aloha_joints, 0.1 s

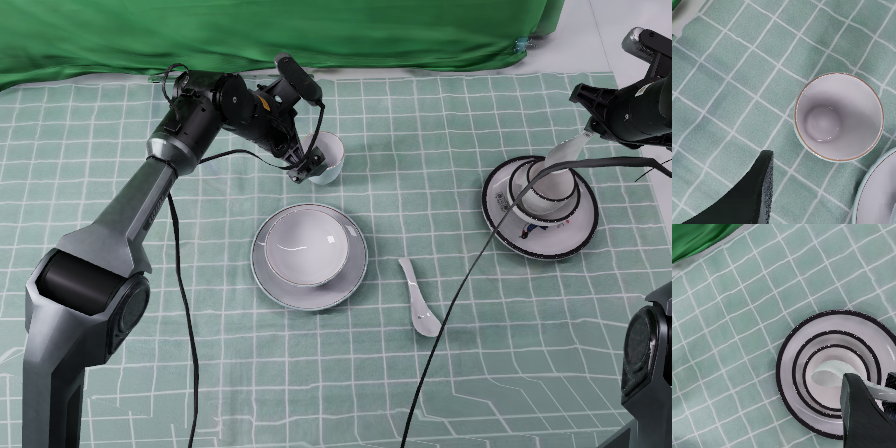R joints -15 105 -100 3 60 12, 446 -378 228, 44 0 -90, -40 -90 -20, 16. L joints -25 128 -119 -16 59 37, 484 22 131, 29 -42 -86, -83 -56 0, 98. Camera -12 -10 885, 43 -3 -90, -1 -100 2
[-0.439, 2.236, -2.084, -0.282, 1.031, 0.645, 0.99, -0.270, 1.831, -1.747, 0.054, 1.041, 0.208, 0.16]

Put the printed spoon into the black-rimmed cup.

[-0.453, 2.285, -2.110, -0.281, 1.005, 0.641, 1.00, -0.270, 1.828, -1.637, 0.061, 0.932, 0.190, 0.00]
